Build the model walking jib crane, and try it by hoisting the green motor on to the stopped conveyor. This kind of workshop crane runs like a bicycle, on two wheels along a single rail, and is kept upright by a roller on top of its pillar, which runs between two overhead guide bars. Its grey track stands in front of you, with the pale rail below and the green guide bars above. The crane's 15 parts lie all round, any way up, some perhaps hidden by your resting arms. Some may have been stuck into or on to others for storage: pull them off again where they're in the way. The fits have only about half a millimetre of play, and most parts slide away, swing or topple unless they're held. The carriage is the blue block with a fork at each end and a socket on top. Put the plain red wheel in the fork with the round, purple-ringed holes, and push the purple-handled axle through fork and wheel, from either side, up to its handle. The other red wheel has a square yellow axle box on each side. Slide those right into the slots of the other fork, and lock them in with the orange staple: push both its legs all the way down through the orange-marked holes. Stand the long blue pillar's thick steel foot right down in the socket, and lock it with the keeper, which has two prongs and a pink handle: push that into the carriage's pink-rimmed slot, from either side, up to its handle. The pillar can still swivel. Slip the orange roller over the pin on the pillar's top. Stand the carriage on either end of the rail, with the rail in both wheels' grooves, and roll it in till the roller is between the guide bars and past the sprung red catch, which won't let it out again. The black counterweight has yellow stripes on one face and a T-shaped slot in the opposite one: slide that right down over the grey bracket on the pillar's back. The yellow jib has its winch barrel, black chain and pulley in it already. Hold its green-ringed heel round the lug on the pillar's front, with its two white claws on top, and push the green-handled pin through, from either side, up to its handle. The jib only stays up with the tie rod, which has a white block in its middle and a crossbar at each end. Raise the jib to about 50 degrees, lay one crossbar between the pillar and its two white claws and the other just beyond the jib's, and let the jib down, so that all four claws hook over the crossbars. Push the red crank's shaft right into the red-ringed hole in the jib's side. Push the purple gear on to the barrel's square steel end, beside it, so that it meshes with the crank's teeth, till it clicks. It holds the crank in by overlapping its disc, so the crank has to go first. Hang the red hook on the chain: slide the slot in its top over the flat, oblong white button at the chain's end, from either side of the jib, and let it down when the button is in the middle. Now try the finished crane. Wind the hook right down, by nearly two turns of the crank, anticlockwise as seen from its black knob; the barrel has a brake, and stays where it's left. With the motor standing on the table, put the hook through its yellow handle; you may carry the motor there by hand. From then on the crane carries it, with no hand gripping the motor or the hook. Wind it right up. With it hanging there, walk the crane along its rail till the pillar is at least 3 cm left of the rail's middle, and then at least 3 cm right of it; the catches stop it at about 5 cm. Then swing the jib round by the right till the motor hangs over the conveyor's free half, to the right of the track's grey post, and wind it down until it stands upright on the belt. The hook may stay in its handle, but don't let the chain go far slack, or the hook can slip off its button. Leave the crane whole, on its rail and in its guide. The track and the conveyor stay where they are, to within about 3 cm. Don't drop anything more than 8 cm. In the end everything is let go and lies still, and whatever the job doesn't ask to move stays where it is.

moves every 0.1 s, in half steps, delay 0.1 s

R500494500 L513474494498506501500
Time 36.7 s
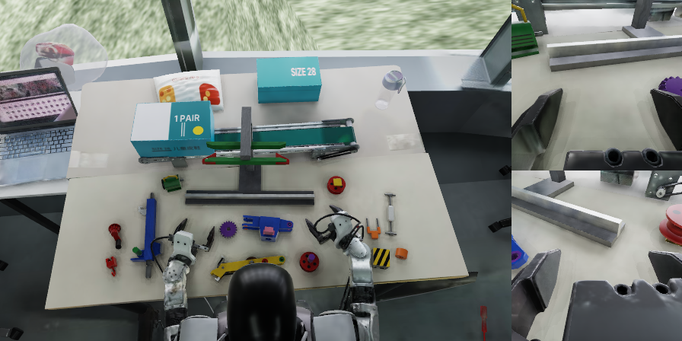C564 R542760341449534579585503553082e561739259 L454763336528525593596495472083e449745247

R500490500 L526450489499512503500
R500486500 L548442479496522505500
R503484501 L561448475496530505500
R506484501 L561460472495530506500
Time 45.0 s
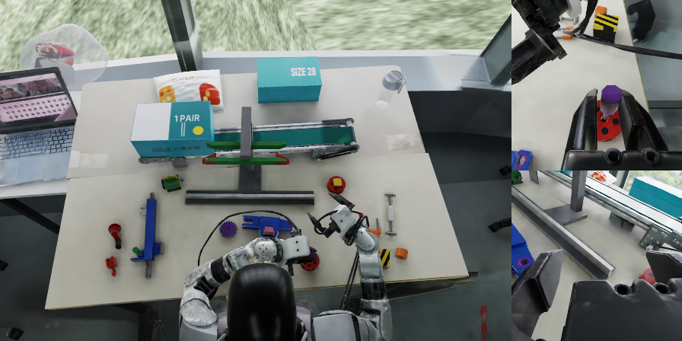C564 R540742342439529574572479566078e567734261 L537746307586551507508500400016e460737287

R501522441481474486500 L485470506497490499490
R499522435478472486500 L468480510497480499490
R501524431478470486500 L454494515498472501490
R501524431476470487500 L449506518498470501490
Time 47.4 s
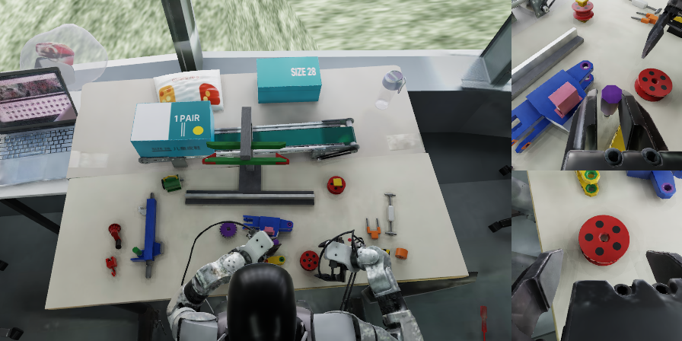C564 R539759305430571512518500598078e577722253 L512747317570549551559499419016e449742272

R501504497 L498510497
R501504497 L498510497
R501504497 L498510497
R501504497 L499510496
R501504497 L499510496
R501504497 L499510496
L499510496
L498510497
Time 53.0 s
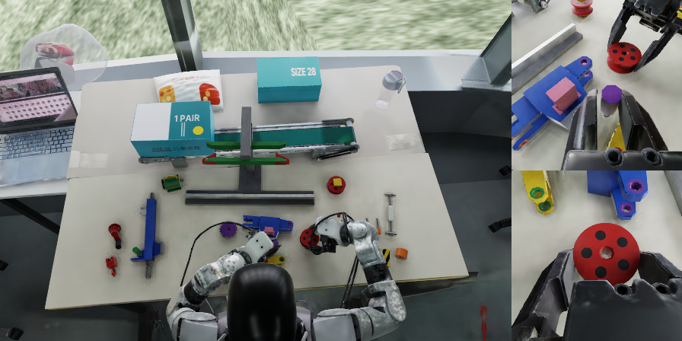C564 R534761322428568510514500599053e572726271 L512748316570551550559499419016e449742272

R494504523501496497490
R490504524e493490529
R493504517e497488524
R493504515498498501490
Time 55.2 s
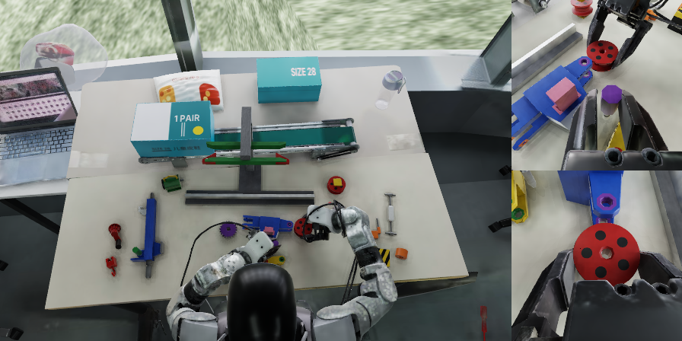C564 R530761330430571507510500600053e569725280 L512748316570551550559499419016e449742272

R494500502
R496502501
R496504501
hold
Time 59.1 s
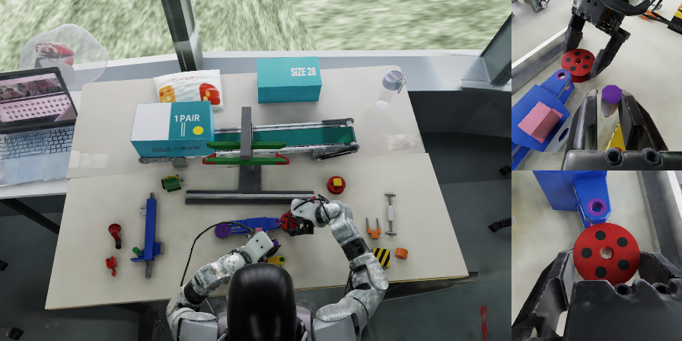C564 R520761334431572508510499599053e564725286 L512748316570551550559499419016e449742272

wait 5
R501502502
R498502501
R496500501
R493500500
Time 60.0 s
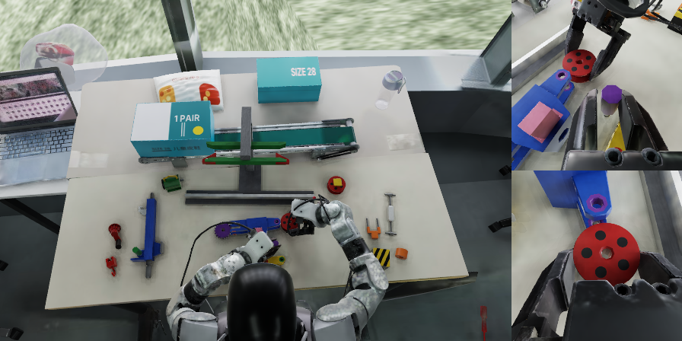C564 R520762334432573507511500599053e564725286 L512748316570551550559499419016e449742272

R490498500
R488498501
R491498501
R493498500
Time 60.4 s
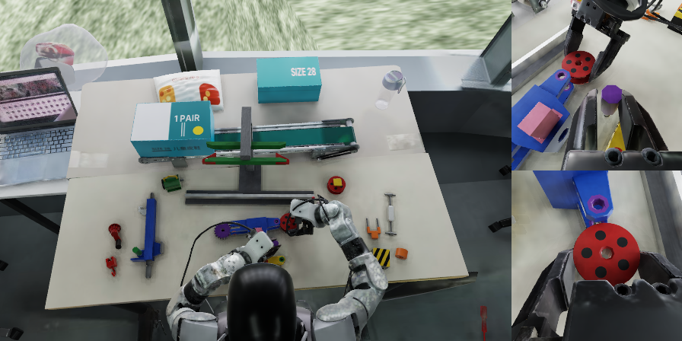C564 R520762334432573507511500599053e564725286 L512748316570551550559499419016e449742272

R494498499
R493498500
R494498499
R494498499
R494498499
R494498499
R494498499
R494498499
R496498501
R496500501
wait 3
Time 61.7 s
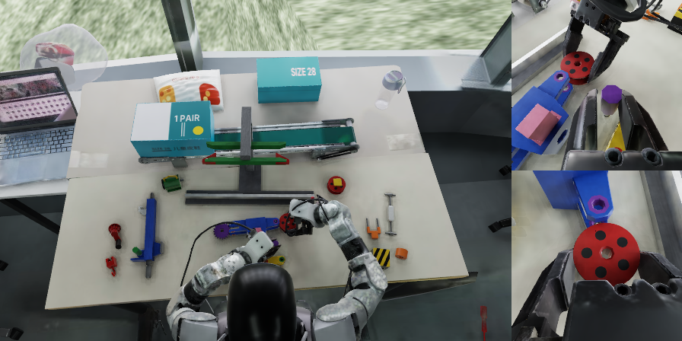C564 R519762334432573507511500599053e564725286 L512748316570551550559499419016e449742272

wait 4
R502500503501500502490
R503502508502500503490
R505500507503500493490
R505496504504502481490
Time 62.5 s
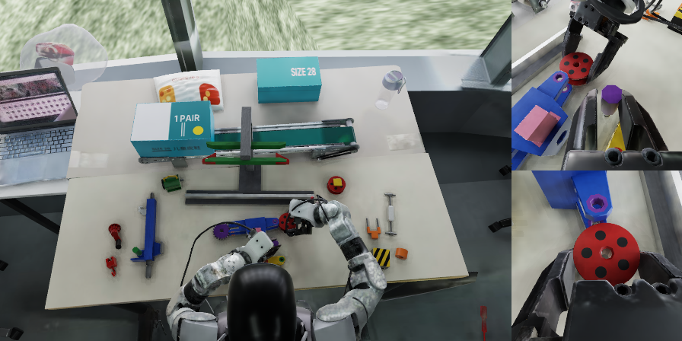C564 R519762335431572508510499599053e563725286 L512748316570551550559499419016e449742272

R504494499504502468490
R504496499504502463490
R504496499503502462490
R503498498504502463490
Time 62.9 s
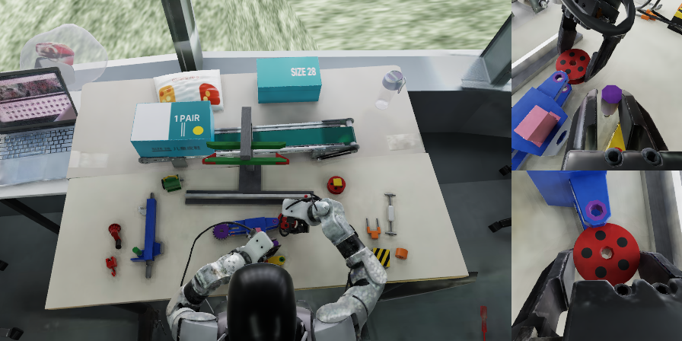C564 R518760335444582510509495599053e563722289 L512748316570551550559499419016e449742272

R506500498502504474490
R508502497501504487490
R507500500
R506496501
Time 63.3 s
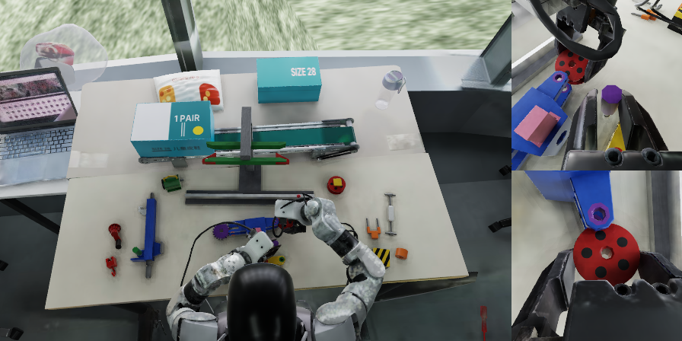C564 R518760335455589511509492599053e562720291 L512748316570551550559499419016e449742272

R506494501
R506494501
R505496504499502506490
R505498504498502511490
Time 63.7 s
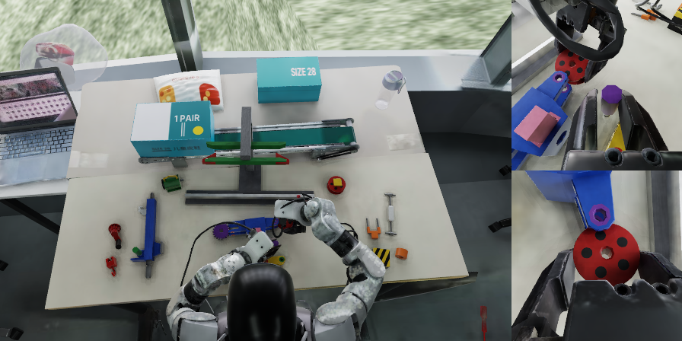C564 R518759335455589511509492599053e562721291 L512748316570551550559499419016e449742272

R502500503498502521490
R501502502496502529490
R499502503497502534490
R497500502496502537490
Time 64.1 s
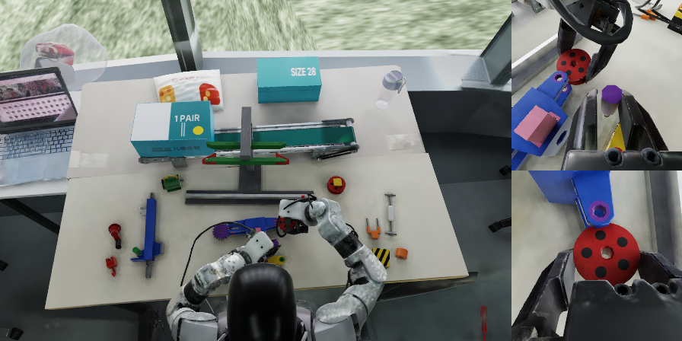C564 R519761334443582509510496599053e563723289 L512748316570551550559499419016e449742272

R491498501498500528490
R488498501499500520490
R486500500499500513490
R486504497498502508490
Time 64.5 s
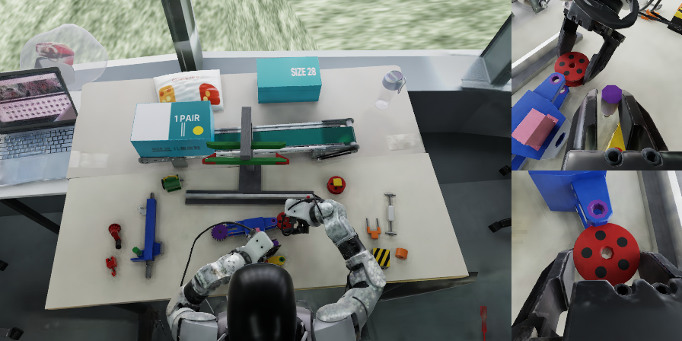C564 R517761335434574508510497599053e563725287 L512748316570551550559499419016e449742272

R492502498499502506490
hold
hold
hold
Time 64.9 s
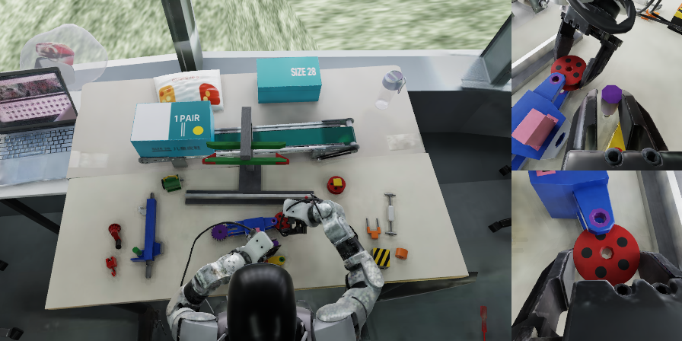C564 R515761335432573509510497599053e562725287 L512748316570551550559499419016e449742272

hold
hold
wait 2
R496502501498500501490
R491502504497500502490
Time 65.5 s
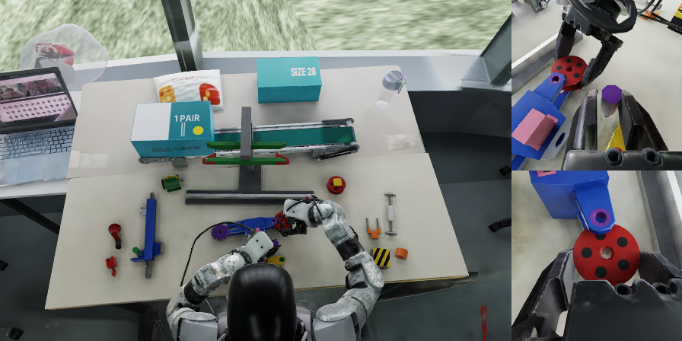C564 R515761335431572509510498599053e562726287 L512748316570551550559499419016e449742272

R488502504
R487502502
R484502499
R482500498
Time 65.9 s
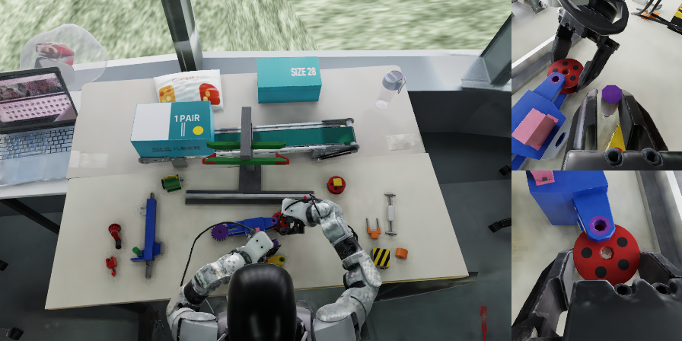C564 R513761335430571508511500599053e561726287 L512748316570551550559499419016e449742272

R482500498
R482502498
R483502500
R483500500
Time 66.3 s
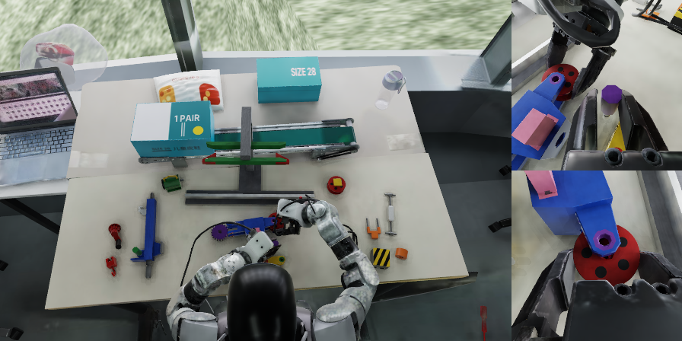C564 R510761334429570507511500599053e559727288 L512748316570551550559499419016e449742272

R490500500
R494500499
hold
hold
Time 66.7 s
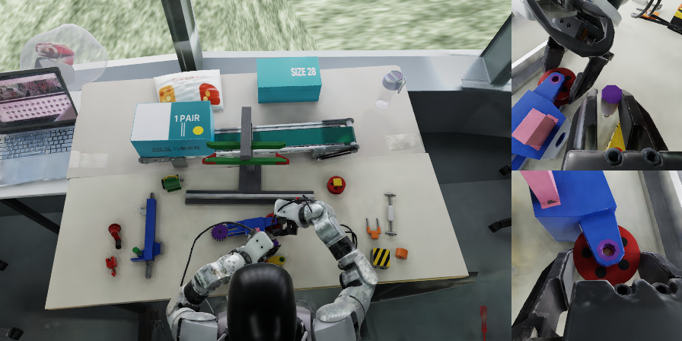C564 R508761334430571507511501599053e559727288 L512748316570551550559499419016e449742272

hold
hold
hold
hold
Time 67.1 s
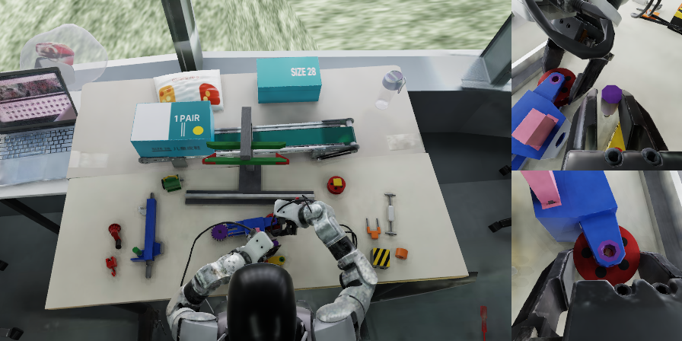C564 R508761334430571507511500599053e559727288 L512748316570551550559499419016e449742272

hold
hold
hold
R501502502500500500516
R501502502500500500516
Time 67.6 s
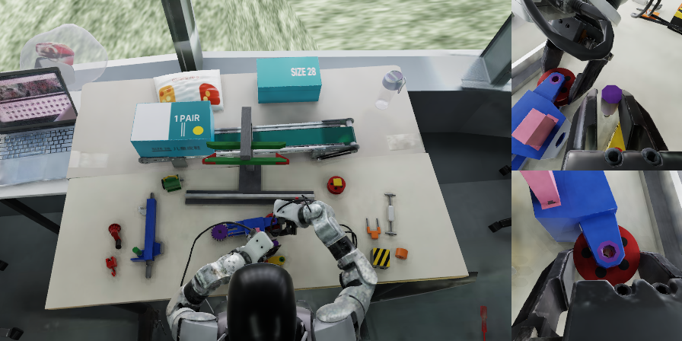C564 R508761334430571507510500599055e559727288 L512748316570551550559499419016e449742272

R501500502500500500513
hold
hold
hold
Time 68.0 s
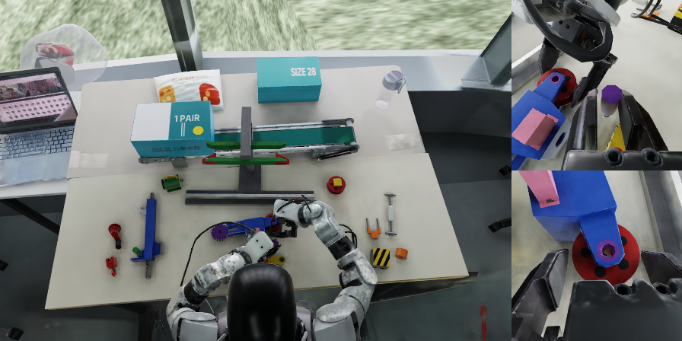C564 R508761334430571508510500599068e559727288 L512748316570551550559499419016e449742272

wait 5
R518496497
R534490496
R555480498
R564472502
R548478503
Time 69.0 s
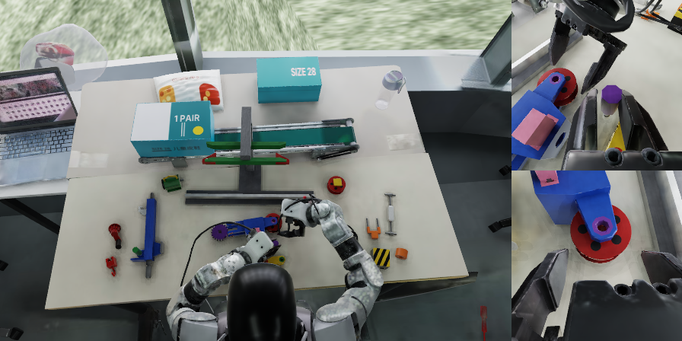C564 R515759334432572508510499599068e562725287 L512748316570551550559499419016e449742272

R531480520502500506500
R520478532503500508500
R522476538505500507500
R517480532503500505500
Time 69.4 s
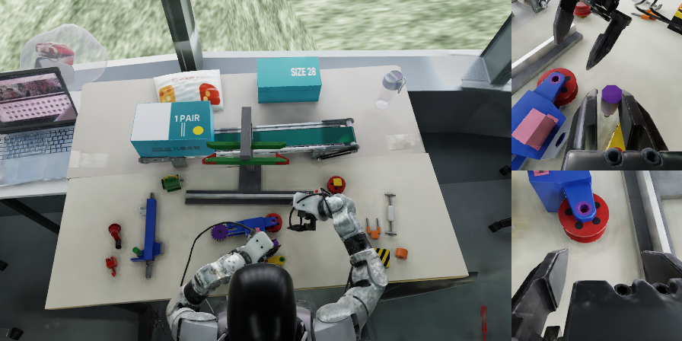C564 R521756338430571509510497599068e564722288 L512748316570551550559499419016e449742272

R513490518
R510492515501500504500
R509492516
R508490519
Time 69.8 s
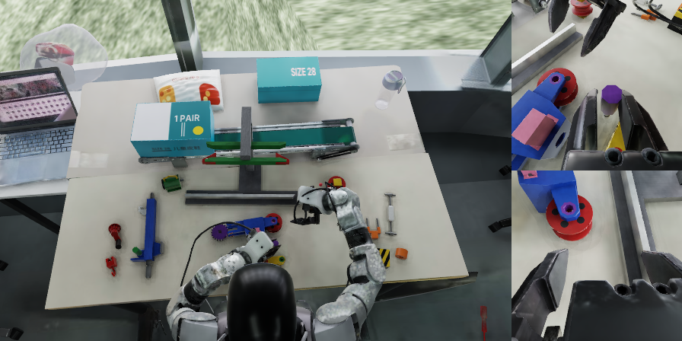C564 R523753342428569509509496599068e562721291 L512748316570551550559499419016e449742272

R507492514501502502500
R509492513
R507492514503500501500
R507490514
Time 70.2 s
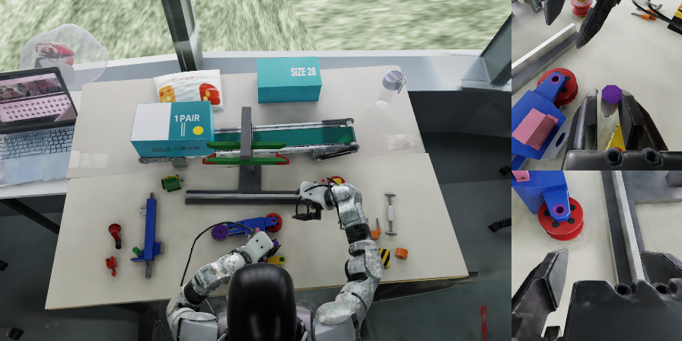C564 R525751345428568510510495599068e561719293 L512748316570551550559499419016e449742272

R506496508e502484506
R502498503e505488504
hold
hold
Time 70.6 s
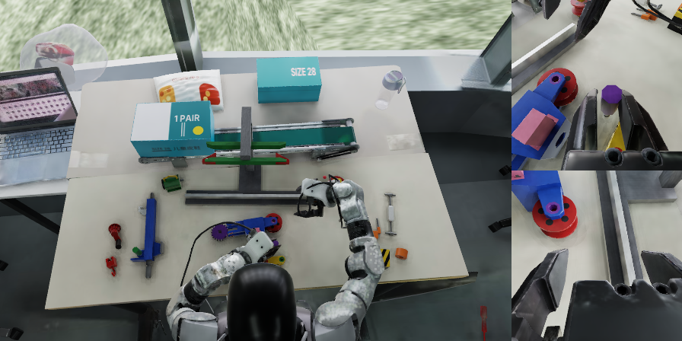C564 R526751346428569510509494599068e561717294 L512748316570551550559499419016e449742272

hold
hold
L499476506500496500490
L498450508500490500490
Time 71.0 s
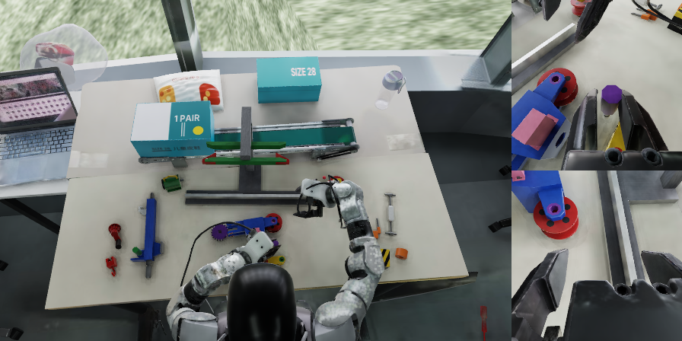C564 R525751346428568510509495599068e561717294 L512747317570551551560499420016e450742273

L495436518500478500490
L487444526498464504490e551478560
L488460528494462502490
L497466527492462498490
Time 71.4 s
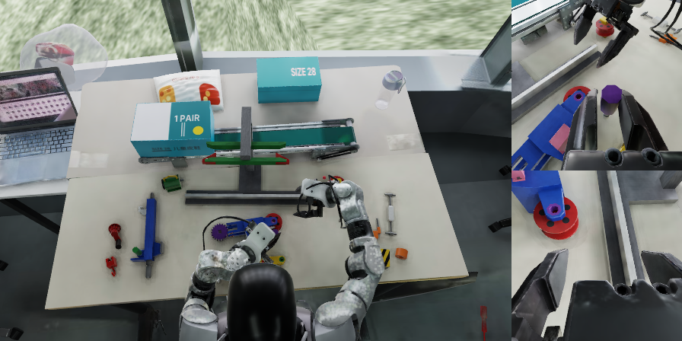C564 R525751346428568510509495599068e561717294 L511736322559549564573502431016e459741282

L497480531493458497490
L498488533494458499490e505480525
L495500535494456499490e507486517
L492506542497454499490
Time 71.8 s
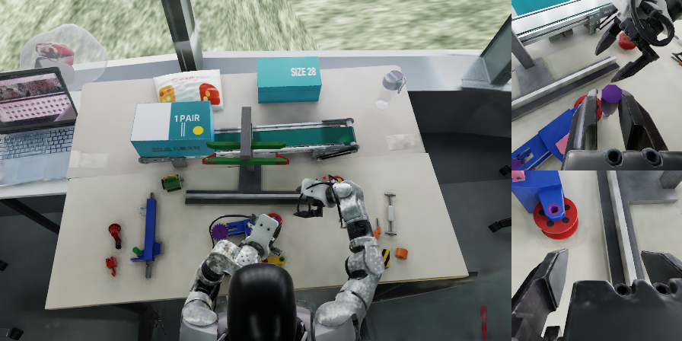C564 R525751346428568510509495599068e561717294 L510731328543549576587499451016e463738286

L496520539497456499490
L493524536500460500490
L492524530501468502490
L493522522501478502490
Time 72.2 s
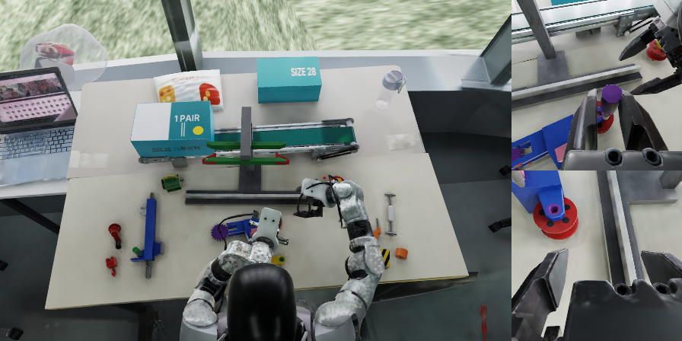C564 R525751346428568510509495599068e561717294 L509734334523550583597498474016e466738287

L496520515501484502490
L500518510500488500490
L501516509500490500490
L500516507500492500490
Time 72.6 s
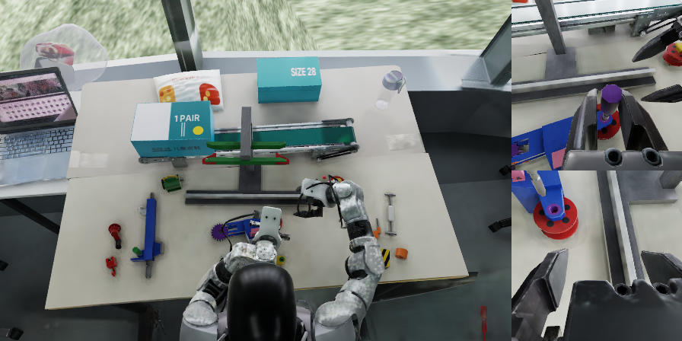C564 R525751346428568510509495599068e561717294 L508737337514550585599499484016e468739285

L500516507501492502490e519512482
L502514506501492502490e524512481
L499508506
L495502506
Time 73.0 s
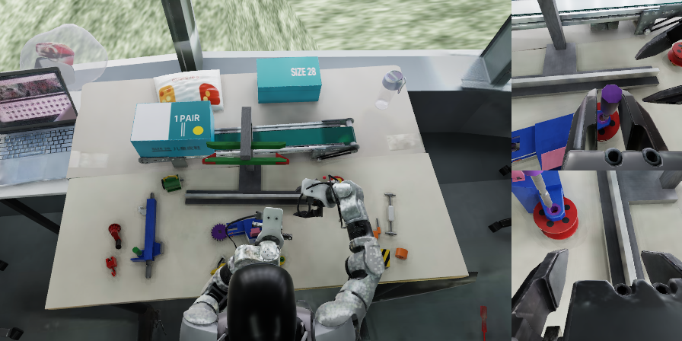C564 R525751346428568510509495599068e561717294 L508740338509550586599499490016e470741282

hold
hold
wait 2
L506506498
L507510495501502497490
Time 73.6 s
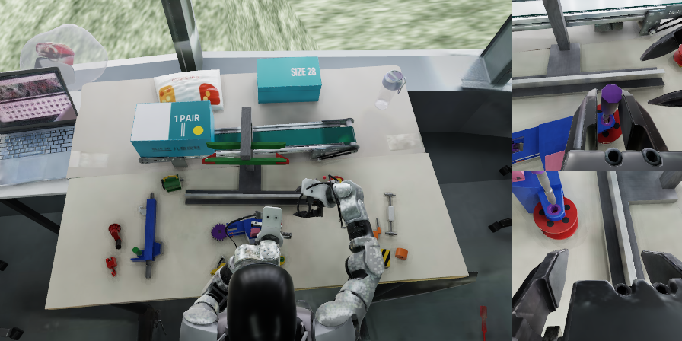C564 R525751346428568510509495599068e561717294 L508740338509550586599500490016e470741282

L507510495
L503504498
Le507504493
Le507504493
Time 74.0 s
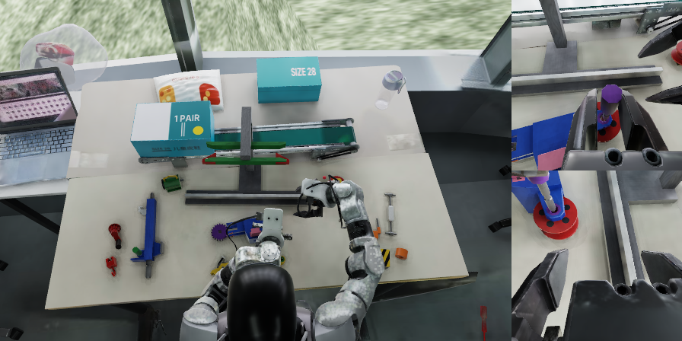C564 R525751346428568510509495599068e561717294 L509742337510550586599498489016e470742281

hold
hold
hold
hold
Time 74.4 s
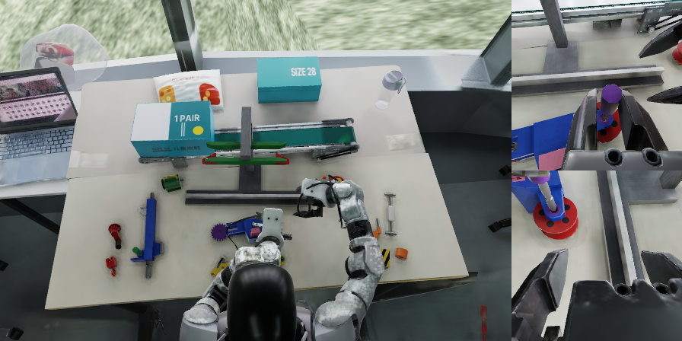C564 R525751346428568510509495599068e561717294 L508742338510550586599499489016e471742280

hold
hold
L500504500
L497506499
L497508499
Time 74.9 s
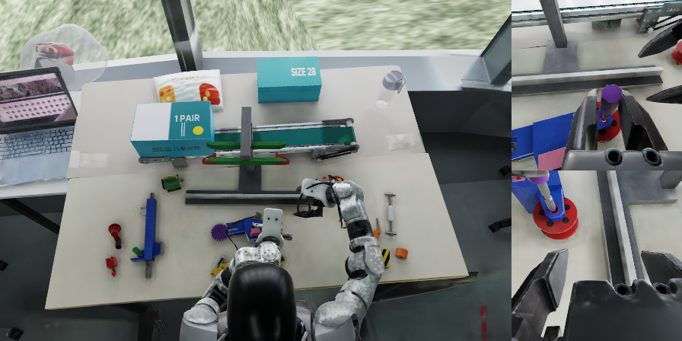C564 R525751346428568510509495599068e561717294 L508742337510550586599498489016e471742280

L498510501
L498510501
L498512501
L500514500e502506489
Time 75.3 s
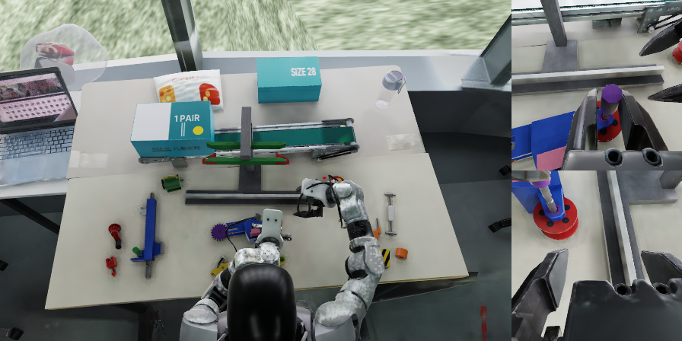C564 R525751346428568510509495599068e561717294 L508743337510549586599498489016e470743279

L500514500e504506488
L500516500
L498516501
L501518502
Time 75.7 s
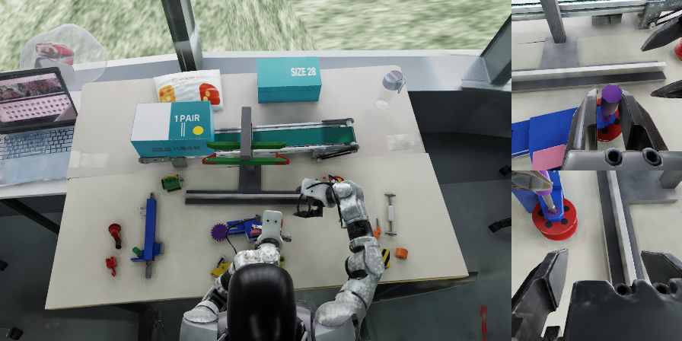C564 R525751346428568510509495599068e561717294 L508745337511550586599498489016e470744278

L498520501
L498520501
L500520500
L498518501
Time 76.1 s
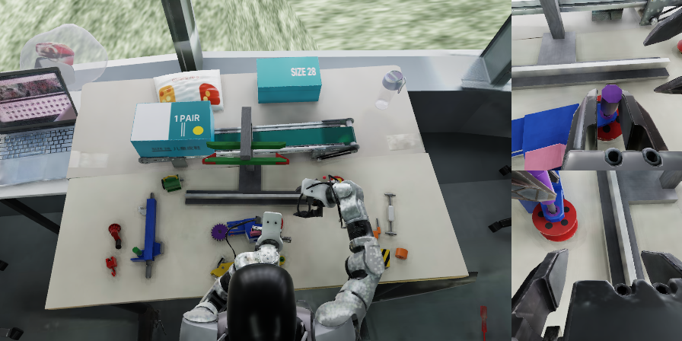C564 R525751346428568510509495599068e561717294 L508748337511550586599498489016e469744276

L498516501
L498514501
L498514501
L498514501
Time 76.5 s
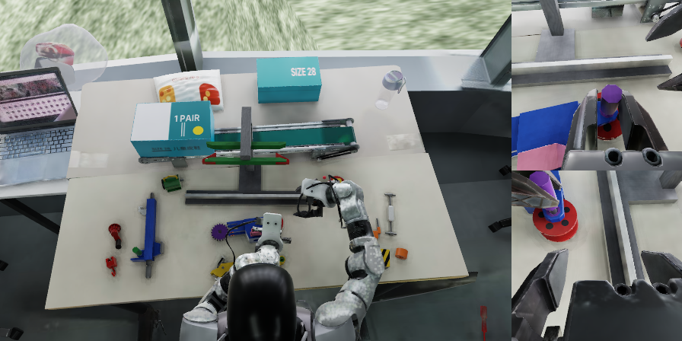C564 R525751346428568510509495599068e561717294 L508750337511550586599498489016e468745276

L497514499
L497514499
L499514498
L499514498
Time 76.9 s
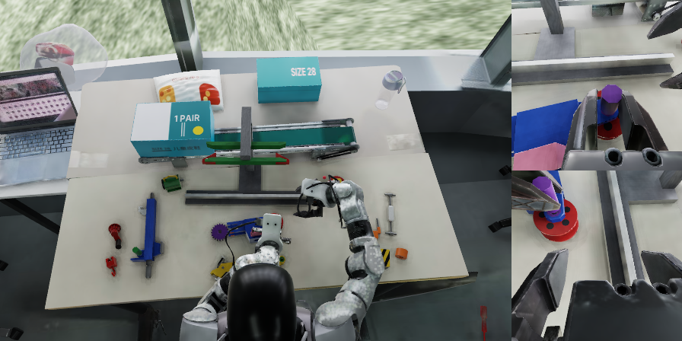C564 R525751346428568510509495599068e561717294 L508751337510549587599497489016e468745275

L500500500500500500490
hold
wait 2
L499500503497500502490
L502502503493500505490
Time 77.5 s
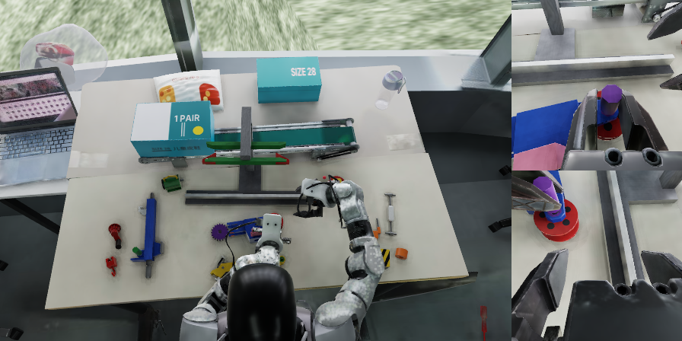C564 R525751346428568510509495599068e561717294 L508751338510549587599498489016e468745275

L499502503495500503490
L497504499
L498502497
L499504496
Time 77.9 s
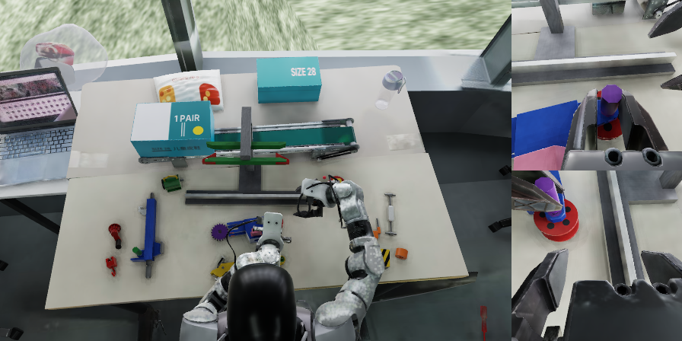C564 R525751346428568510509495599068e561717294 L508751338510551586599499490016e469745276

L503504498
L504506499
L503506501
L502506503
